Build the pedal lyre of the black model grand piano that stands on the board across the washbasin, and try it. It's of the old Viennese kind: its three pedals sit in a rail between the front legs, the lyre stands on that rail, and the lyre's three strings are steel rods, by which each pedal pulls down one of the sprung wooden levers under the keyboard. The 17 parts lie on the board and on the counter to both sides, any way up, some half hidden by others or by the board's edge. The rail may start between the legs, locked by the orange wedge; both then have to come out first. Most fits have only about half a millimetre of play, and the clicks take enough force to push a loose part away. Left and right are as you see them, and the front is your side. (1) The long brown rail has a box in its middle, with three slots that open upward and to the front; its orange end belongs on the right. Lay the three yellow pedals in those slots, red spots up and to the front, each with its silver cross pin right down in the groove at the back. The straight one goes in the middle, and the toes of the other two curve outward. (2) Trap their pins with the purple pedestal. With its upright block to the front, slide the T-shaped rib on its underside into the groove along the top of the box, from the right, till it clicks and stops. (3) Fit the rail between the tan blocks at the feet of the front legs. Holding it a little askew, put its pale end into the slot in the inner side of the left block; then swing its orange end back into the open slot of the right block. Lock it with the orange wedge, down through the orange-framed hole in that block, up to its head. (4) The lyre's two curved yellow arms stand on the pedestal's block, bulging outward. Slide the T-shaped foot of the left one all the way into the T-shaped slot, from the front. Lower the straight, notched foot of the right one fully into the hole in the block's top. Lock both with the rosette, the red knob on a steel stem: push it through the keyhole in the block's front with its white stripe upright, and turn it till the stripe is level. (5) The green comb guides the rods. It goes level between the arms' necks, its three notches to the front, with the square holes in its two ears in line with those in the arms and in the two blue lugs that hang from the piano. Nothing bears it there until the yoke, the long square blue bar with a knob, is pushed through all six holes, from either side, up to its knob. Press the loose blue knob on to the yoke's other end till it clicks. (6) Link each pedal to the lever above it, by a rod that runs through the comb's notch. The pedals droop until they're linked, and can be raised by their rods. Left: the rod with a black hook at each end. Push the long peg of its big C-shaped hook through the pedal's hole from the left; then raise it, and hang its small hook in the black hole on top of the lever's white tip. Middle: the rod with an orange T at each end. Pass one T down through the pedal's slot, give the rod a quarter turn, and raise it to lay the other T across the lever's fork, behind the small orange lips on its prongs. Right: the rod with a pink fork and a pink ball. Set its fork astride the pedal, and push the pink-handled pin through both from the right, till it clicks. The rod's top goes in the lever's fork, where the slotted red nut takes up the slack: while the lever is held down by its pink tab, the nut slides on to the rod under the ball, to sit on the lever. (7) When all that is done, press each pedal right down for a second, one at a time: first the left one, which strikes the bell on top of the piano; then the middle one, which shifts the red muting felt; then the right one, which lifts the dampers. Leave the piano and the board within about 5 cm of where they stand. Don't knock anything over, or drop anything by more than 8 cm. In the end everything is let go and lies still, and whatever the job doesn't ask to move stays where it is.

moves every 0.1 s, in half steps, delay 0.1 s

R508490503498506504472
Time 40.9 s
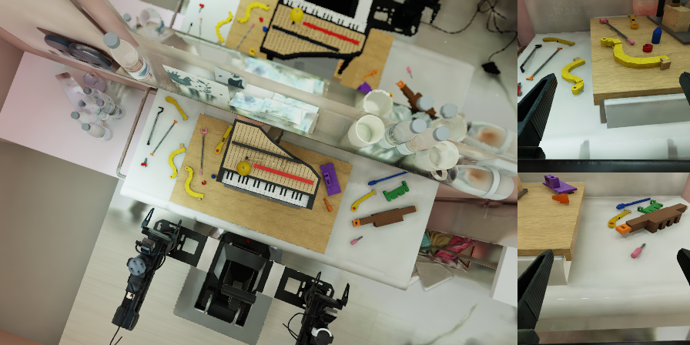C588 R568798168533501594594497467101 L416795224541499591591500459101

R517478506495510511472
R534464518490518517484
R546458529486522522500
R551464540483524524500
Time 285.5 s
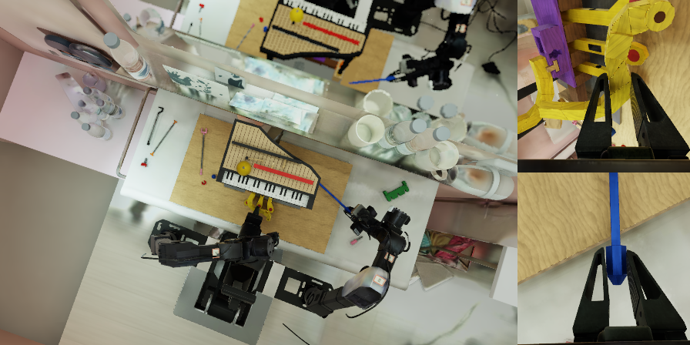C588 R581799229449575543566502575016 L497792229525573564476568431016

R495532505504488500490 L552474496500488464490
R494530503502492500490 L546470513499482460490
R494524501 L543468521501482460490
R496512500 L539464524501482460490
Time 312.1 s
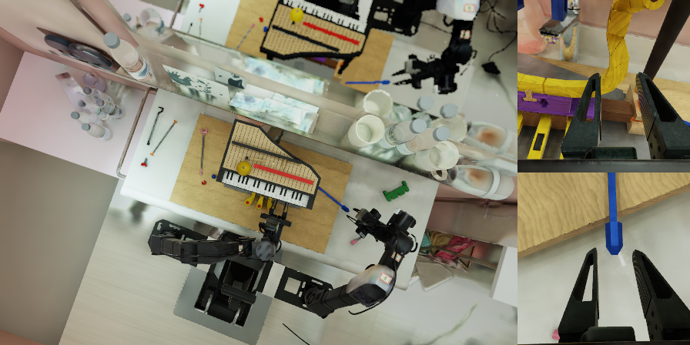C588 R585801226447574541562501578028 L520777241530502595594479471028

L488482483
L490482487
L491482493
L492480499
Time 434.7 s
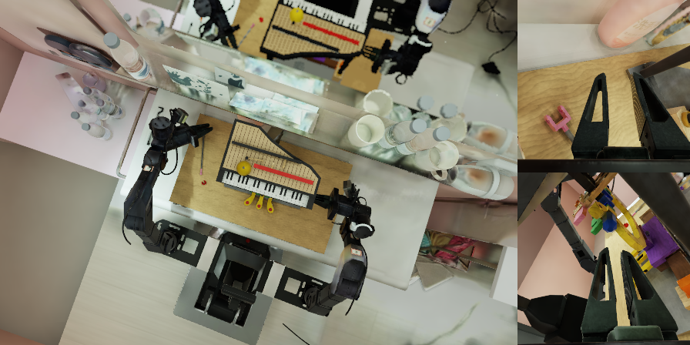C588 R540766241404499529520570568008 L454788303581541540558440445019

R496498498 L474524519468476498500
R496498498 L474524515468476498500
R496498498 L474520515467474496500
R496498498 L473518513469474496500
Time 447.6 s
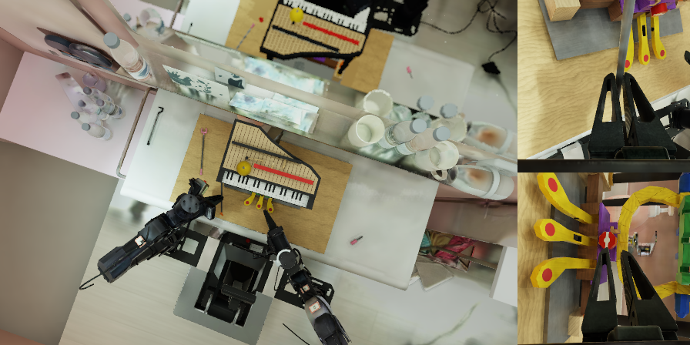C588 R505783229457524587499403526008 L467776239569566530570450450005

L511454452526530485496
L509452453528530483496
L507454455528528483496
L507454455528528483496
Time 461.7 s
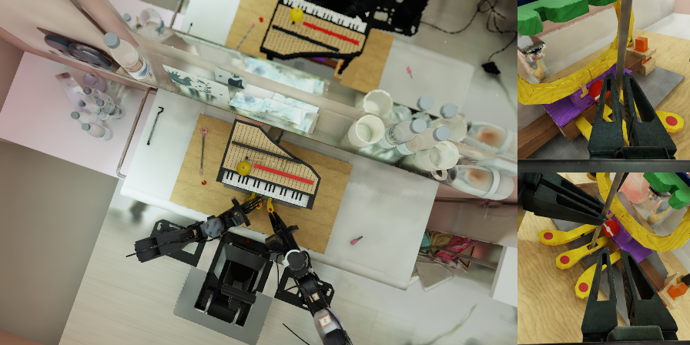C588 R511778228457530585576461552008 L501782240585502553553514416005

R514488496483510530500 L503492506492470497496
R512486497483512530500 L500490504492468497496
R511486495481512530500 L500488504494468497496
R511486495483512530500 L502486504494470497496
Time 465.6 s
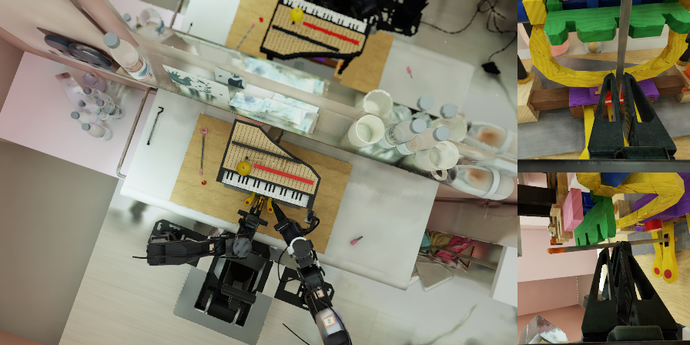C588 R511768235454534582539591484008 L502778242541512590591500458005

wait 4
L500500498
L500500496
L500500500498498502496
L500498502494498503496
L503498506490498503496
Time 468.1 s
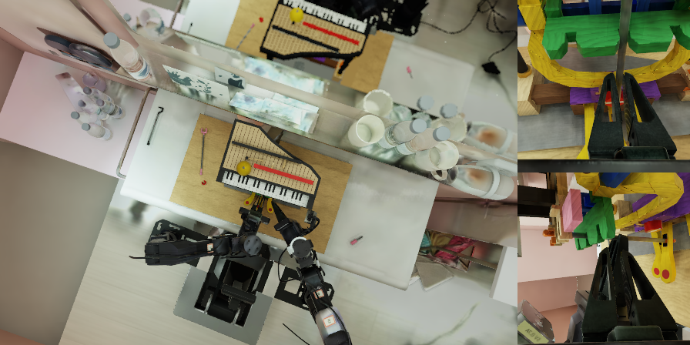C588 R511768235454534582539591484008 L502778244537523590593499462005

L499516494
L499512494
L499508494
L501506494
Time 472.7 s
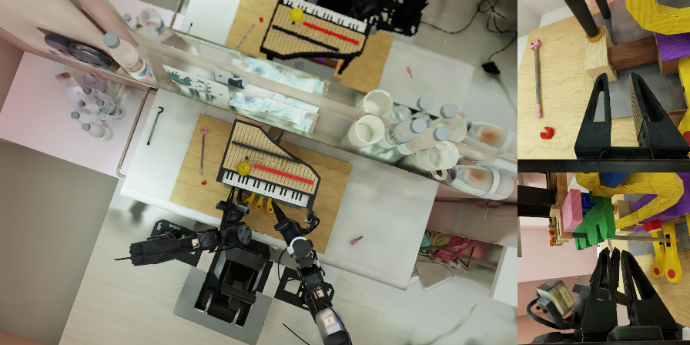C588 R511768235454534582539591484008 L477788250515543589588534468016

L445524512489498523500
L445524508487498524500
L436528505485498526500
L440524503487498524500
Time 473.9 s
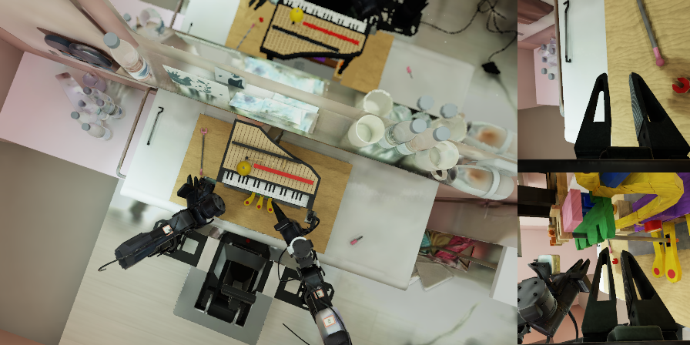C588 R511768235454534582539591484008 L435783258475567570575559470016

L430462500482482502500
L455478497486490502500
L478512519483492494500
L492542539476492485500
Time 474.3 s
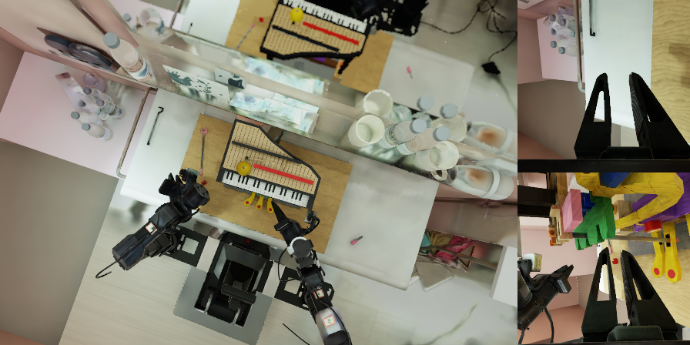C588 R511768235454534582539591484008 L424778258469573561577557472016

L496540537480490488500
L497540541484494488500
L497546547484496484500
L490552554486492482500
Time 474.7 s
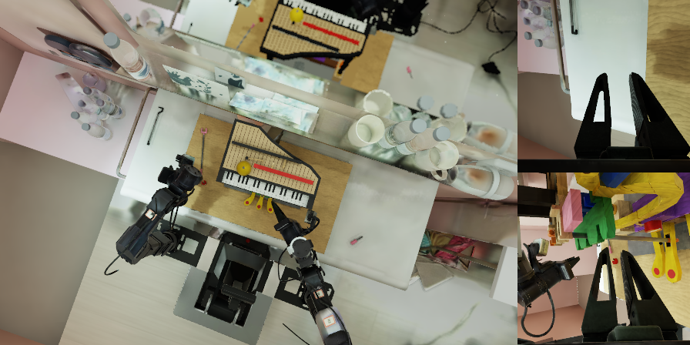C588 R511768235454534582539591484008 L423785266473583550584545470016

L496538533489496489500
L488534534491498489500
L487540544490500481500
L476546553491494479500
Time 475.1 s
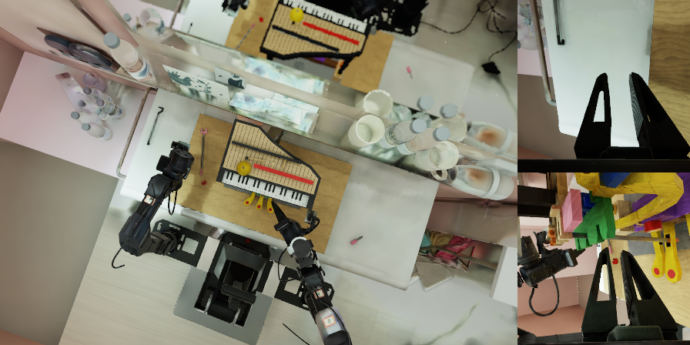C588 R511768235454534582539591484008 L420793276482588543590532470016

L486536534493498489500
L482532532495500489500
L479534543496502482500
L464538551498496480500
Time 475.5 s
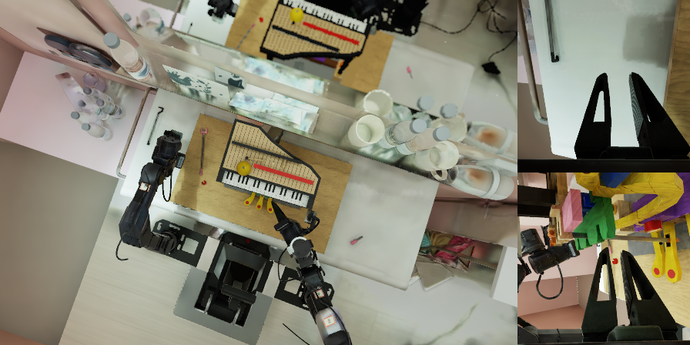C588 R511768235454534582539591484008 L416798284490591541593524470016

L478532533496498486500
L473528531499500488500
L468528538502502484500
L453532544502498482500
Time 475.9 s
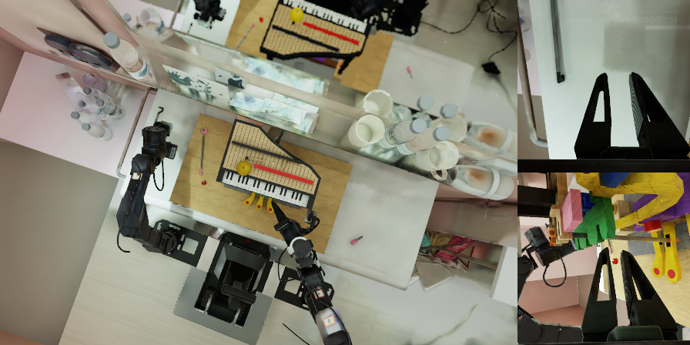C588 R511768235454534582539591484008 L409804292499591541595514472016

L469528528499500488500
L469524524501500490500
L471518528507502487500
L463518526507500489500
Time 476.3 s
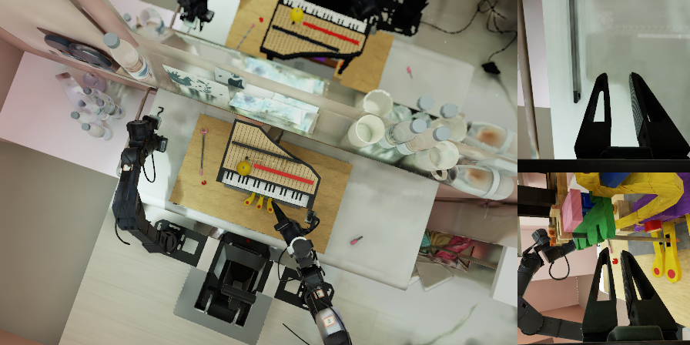C588 R511768235454534582539591484008 L400808299507590544596506473016

L472522517503502490500
L482520514501502492500
L493512507
L497508506502502496500
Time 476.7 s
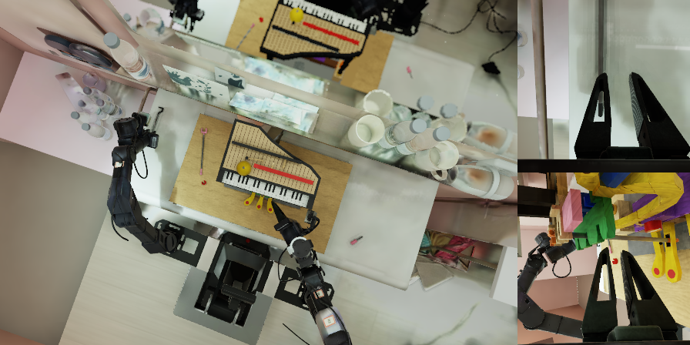C588 R511768235454534582539591484008 L394811302510588546597503474016

L495506507501502494500
L493510507501502494500
L495512507
L497508506
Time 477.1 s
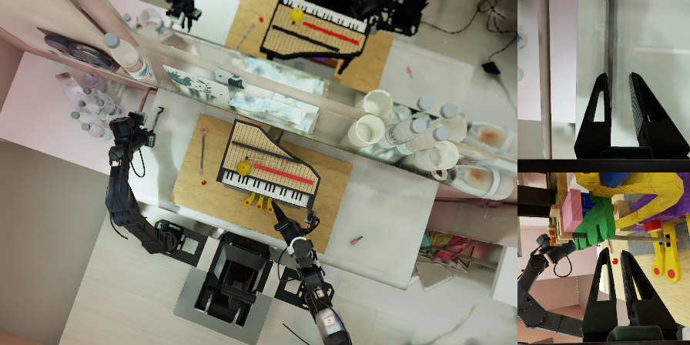C588 R511768235454534582539591484008 L392812303511588547597501474016

L496508504502504496500
L499506506501502494500
L502504504
L508506501
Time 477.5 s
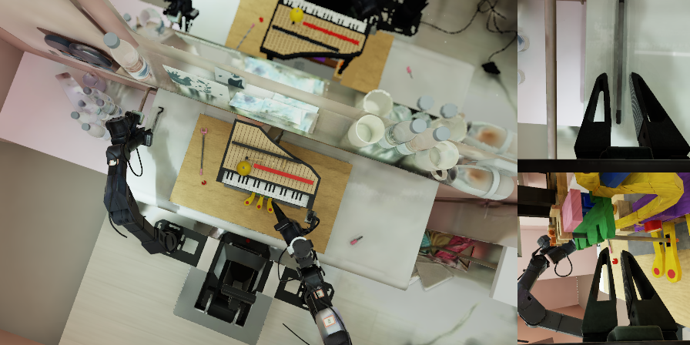C588 R511768235454534582539591484008 L389812304513587548597500474016

L510504501
L510502499
L508502499
L508502499
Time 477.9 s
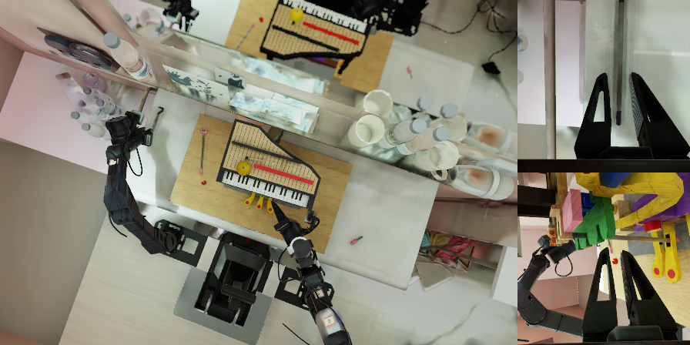C588 R511768235454534582539591484008 L389813304513587548597499474016

L508502499
L508502499
L508502499
L506502499
hold
L505516507
L510530515500498500500
L512540519
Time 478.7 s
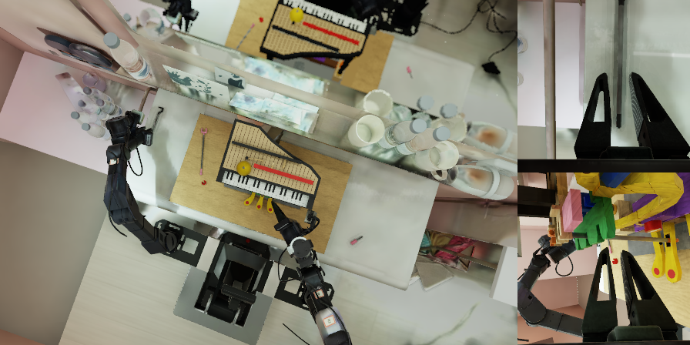C588 R511768235454534582539591484008 L390814306513586549597499474016

L512538515498498498500
L508530513
L507520509
L507516507
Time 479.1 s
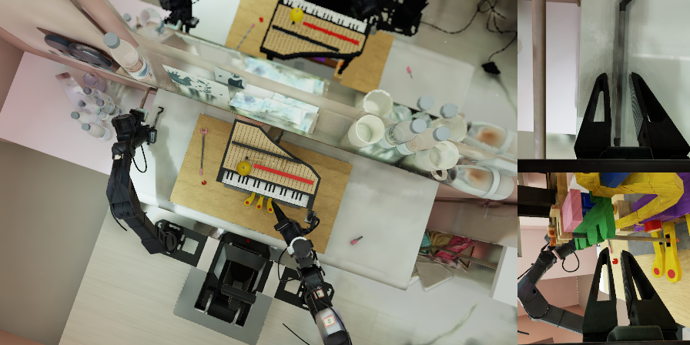C588 R511768235454534582539591484008 L391820309514587548597498476016

L505514507
L505516505
L505518505
L505516505
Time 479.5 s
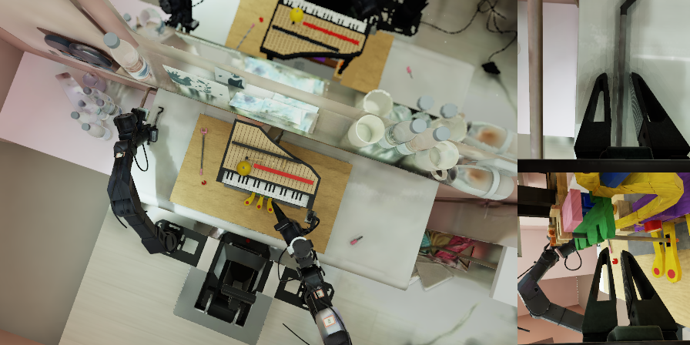C588 R511768235454534582539591484008 L392823310514586548597498476016

L505516507
L504510504500500500483
L504506502500500500483
L504502500
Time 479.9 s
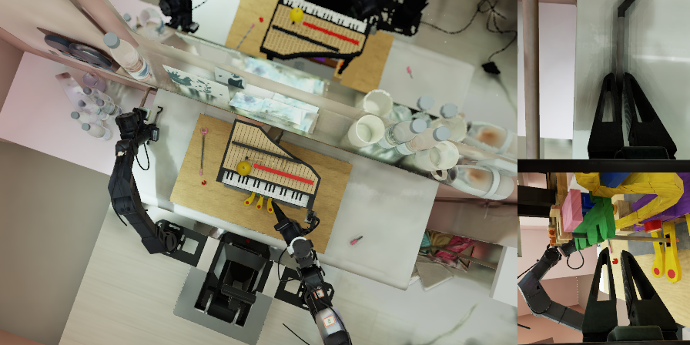C588 R511768235454534582539591484008 L392825311514586549597499476005

L504502500
L504502500
L504502500
L504502500
L504502500
L504502500
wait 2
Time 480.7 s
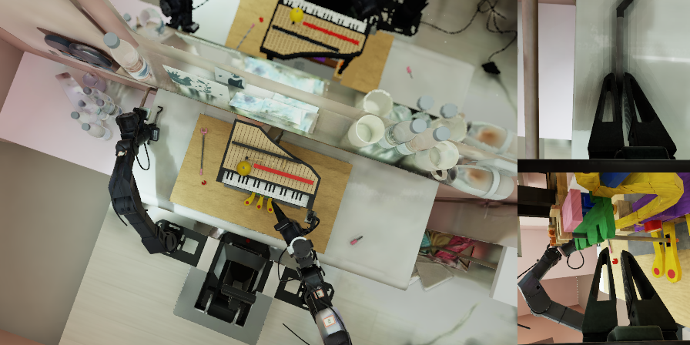C588 R511768235454534582539591484008 L392825311514586549597498476005

hold
R499504490502500504500 L502488500
R500510480503502510500 L502474500502502500496
R499518456504504518500 L514452496502506504496
R497516438509504523500 L526434495505510507496
R497510444508500517500 L547430492509518511496
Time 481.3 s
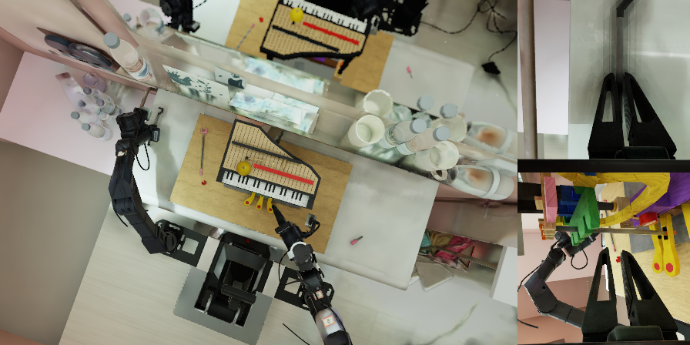C588 R511772230453527584528595485008 L395820309514588546596499473005

R499502460507498511500 L559442485510522515496
R501496472507500509500 L562456479506522515496
R500496482505500505500 L561460473506522513496
R499498490 L559460471508522513496
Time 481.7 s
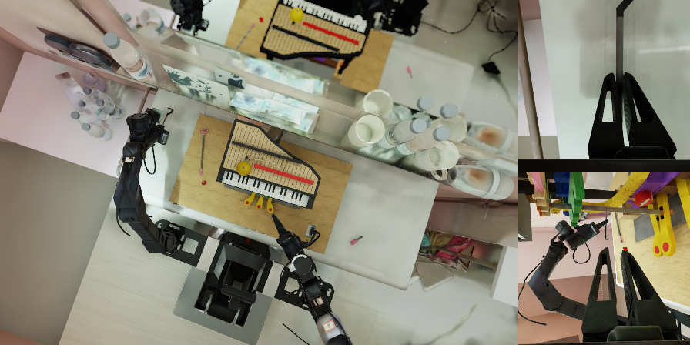C588 R511773224452522585523597488008 L406811306512587548591510460005

R499496494 L559458467508522515496
R500496496 L556458465508524515496
R498496496 L556458461508526515496
R498496496 L550460464508522513496
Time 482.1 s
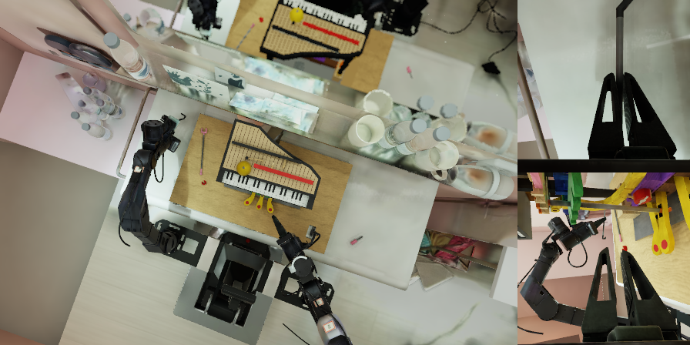C588 R511773224452522585523597488008 L417805300510586550582522446005

R498496496 L550460460510522513496
R500496498 L549458456510524515496
R500496498 L545460456510524513496
R500496498 L541460455511524511496
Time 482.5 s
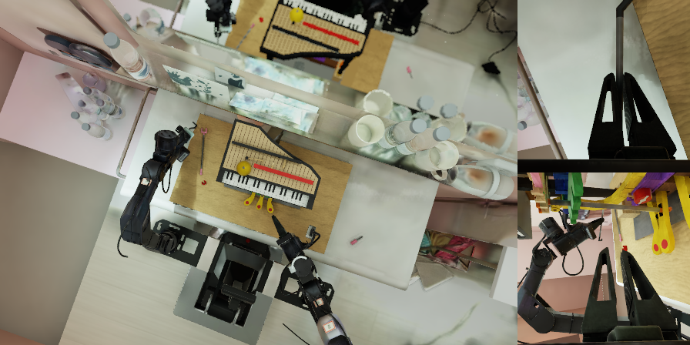C588 R511773224452522585523597488008 L427799292510584553570532436005

R500496498 L539460451512524513496
R500496498 L537464453510522513496
R500496498 L535464452512522513496
L532462446512524513496
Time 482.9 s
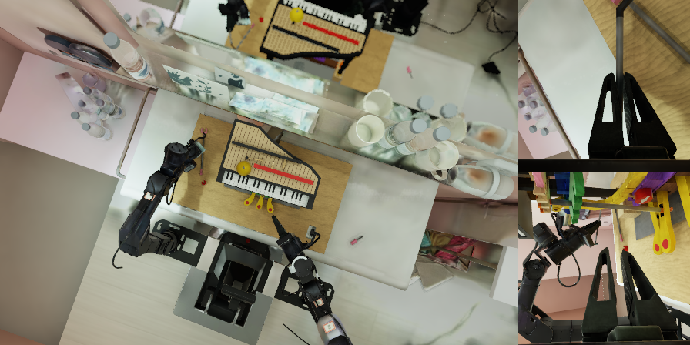C588 R511772224452521585522597488008 L433794284510582556558541429005

L526466451511522511496
L524464449513522511496
L523464441514526513496
L520468451511522511496
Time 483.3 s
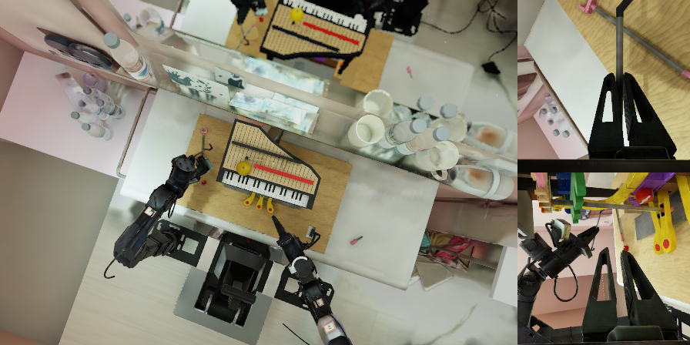C588 R511772224452521585522597488008 L439788274511579560542551425005

L514468448513522511496
L513466440516526512496
L508470451511520509496
L504470449513522509496
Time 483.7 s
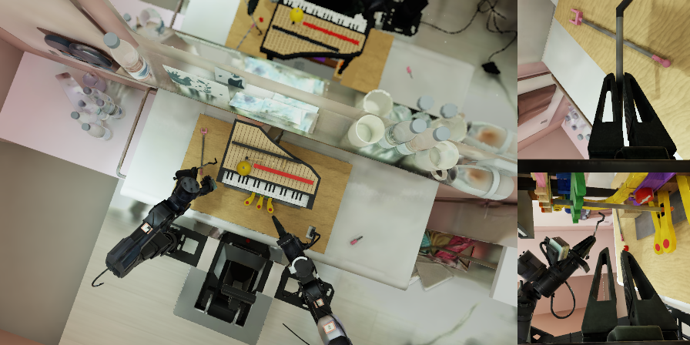C588 R511772224452521585522597488008 L442782263515575564524561424005

L503468441518526512496
L503474453513520507496
L504478469513520511496
L507480475516524518496
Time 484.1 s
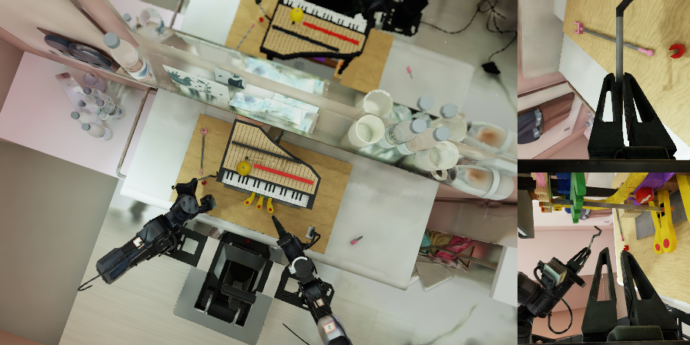C588 R511772224452521585522597488008 L443778255519571568509568427005

L522488483514528520496
L528488497515526522496
L531494504515526524496
L533496506515526526496
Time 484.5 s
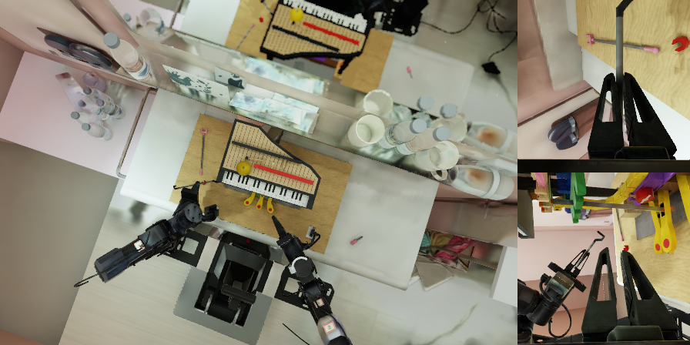C588 R511772224452521585522597488008 L447777253520567572480574436005

L533494504515524524496
L532496502515524524496
L534496502515524526496
L534496502515522526496
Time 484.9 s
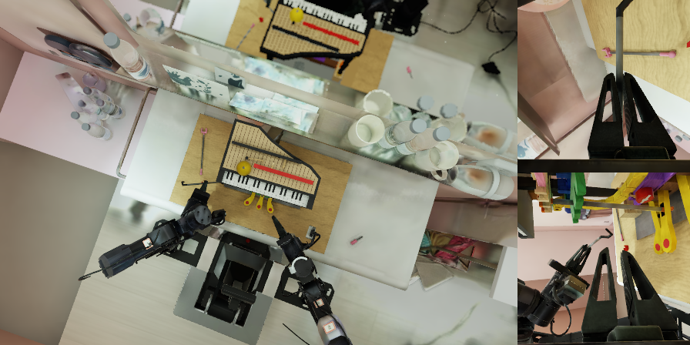C588 R511772224452521585522597488008 L453776254520563575458574448005

L536496500515522526496
L536494498515522524496
L536494496515524524496
L536494496515524526496
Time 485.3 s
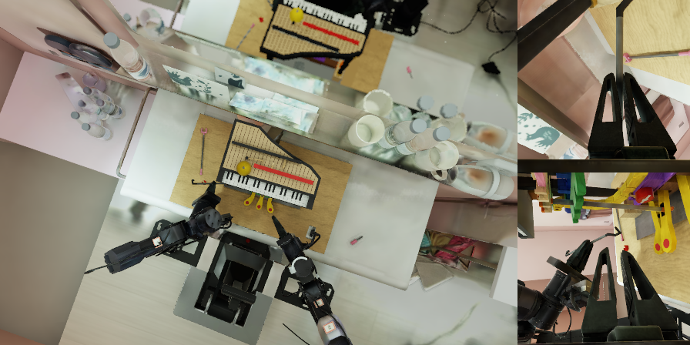C588 R511772224452521585522597488008 L460776253520559578433566467005

L534494496515522526496
L536494496515520526496
L536494494515520526496
L537496490515522526496
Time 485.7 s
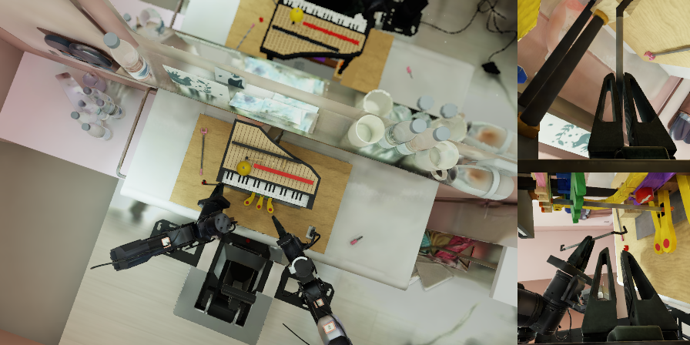C588 R511772224452521585522597488008 L466776253520556581418555482005

L537496488517522526496
L535496488517520526496
L535498488515520526496
L535498486515520528496
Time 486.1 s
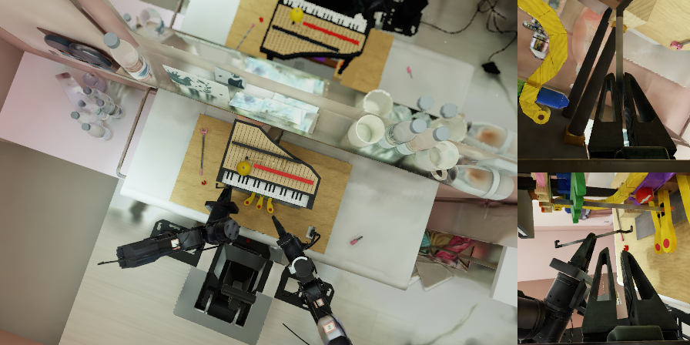C588 R511772224452521585522597488008 L474776250522550584406534504005

L534496484517520526496
L536496484517520526496
L534498482517518526496
L532500482515516524496
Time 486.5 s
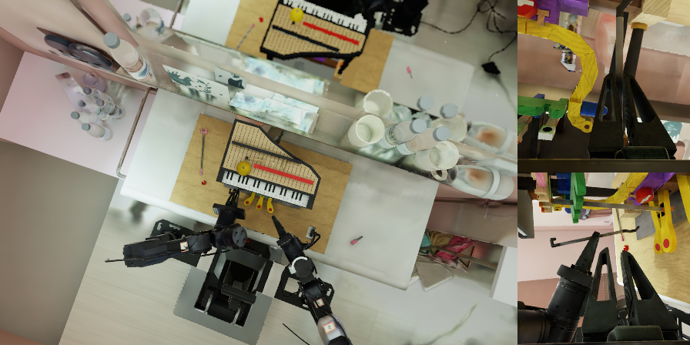C588 R511772224452521585522597488008 L480776247523546586403515518005

L521498488508510515496
L518500496505504507496
L516500500505504505496
L518504500504504504496
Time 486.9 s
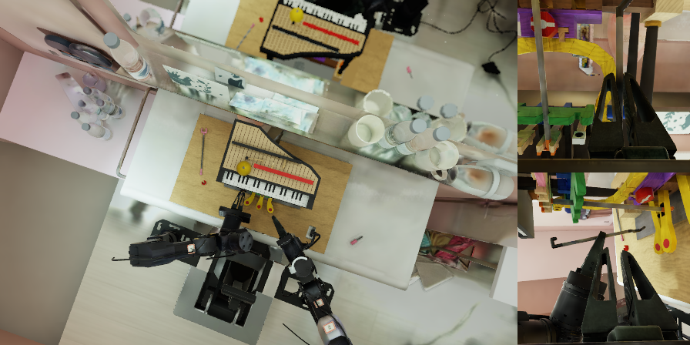C588 R511772224452521585522597488008 L485777245524543587403503525005

L516502500502502502496
L508500501
L508502503
L509502505
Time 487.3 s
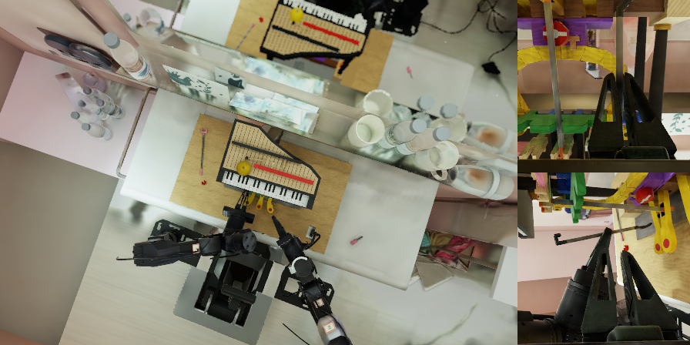C588 R511772224452521585522597488008 L487779245525543587404501527005

L511504507
L507500505
L502498504
L500494502
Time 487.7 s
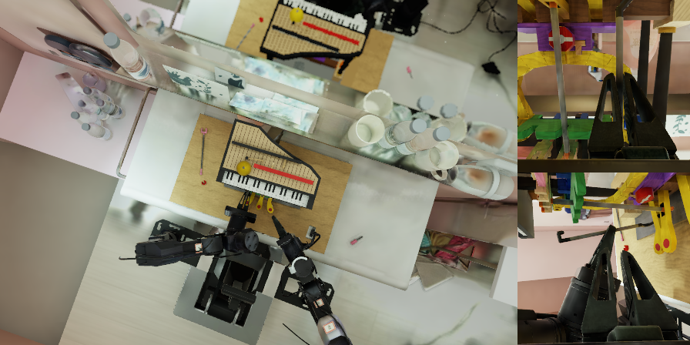C588 R511772224452521585522597488008 L489780245525543587404501527005

L500494502
L500496504
L500496504
L500496504
L500494502
L500490504
L498486504502496500496
L500486504
L504488504502494498496
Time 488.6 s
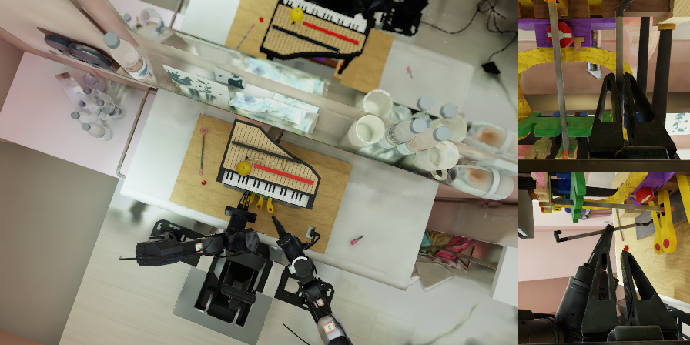C588 R511772224452521585522597488008 L489779245523542588403500526005

L504490504
L506492501
L502492500
L500492500
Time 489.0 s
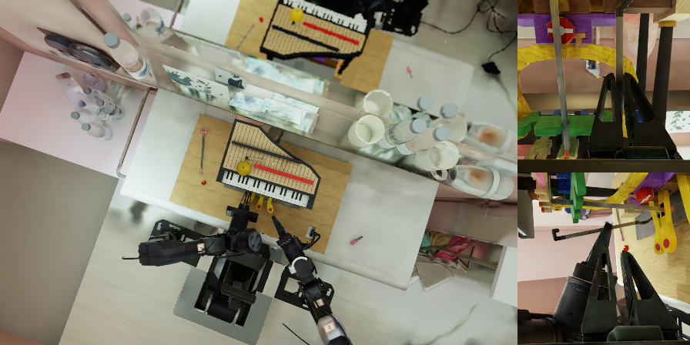C588 R511772224452521585522597488008 L490778245522542588403501524005

L500494502
L500494502
L500494502
L500494502
L500494502
L500494502
hold
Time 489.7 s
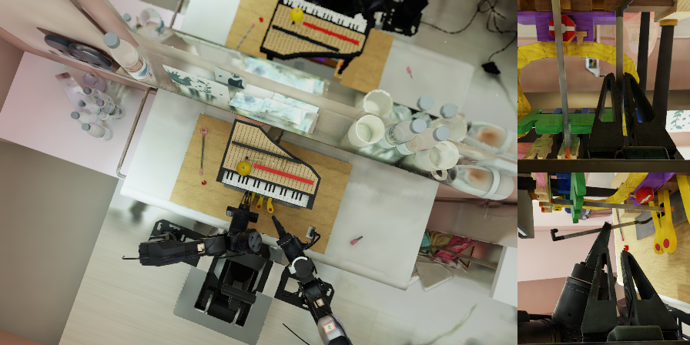C588 R511772224452521585522597488008 L490778245522542588403501524005

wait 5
L498502500
L500504498
L500504498
L500506496
L500506496
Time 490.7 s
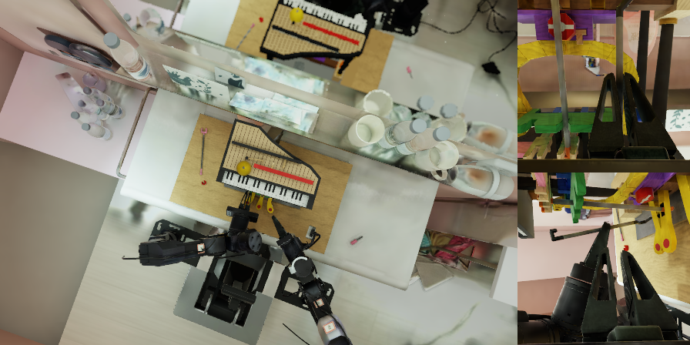C588 R511772224452521585522597488008 L490777245522541588403501523005

L502506496
L502502496
hold
hold
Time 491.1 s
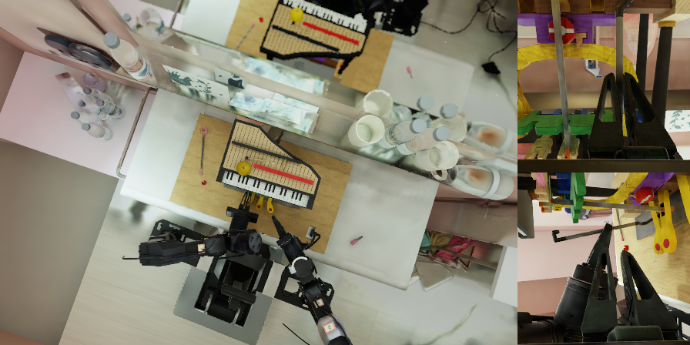C588 R511772224452521585522597488008 L490778245522541588403501523005

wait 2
L504502498
L506502497
L508502497
L510500497
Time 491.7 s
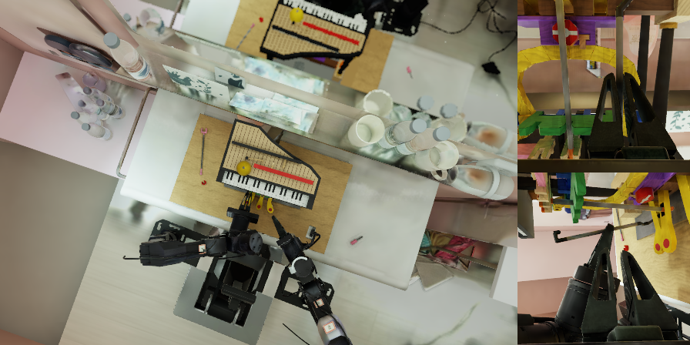C588 R511772224452521585522597488008 L490779244522541588403501523005

L512500497
L512500497
L513500494
L513500494
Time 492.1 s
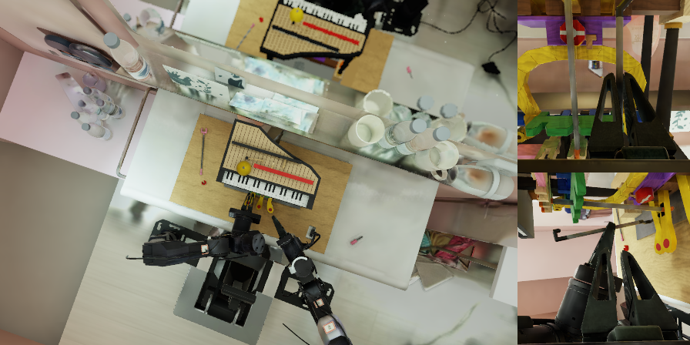C588 R511772224452521585522597488008 L492779244521541589403501523005

L515500494
L513500494
L510500497
L506500497
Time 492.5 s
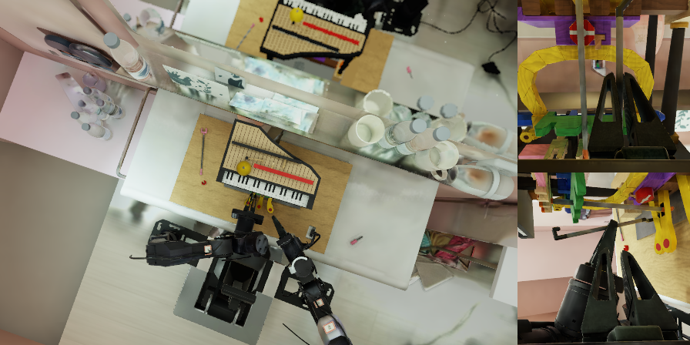C588 R511772224452521585522597488008 L494779243521541589403501523005

hold
hold
L500496502498502500496
L496492504496500500496
L497486506494500501496
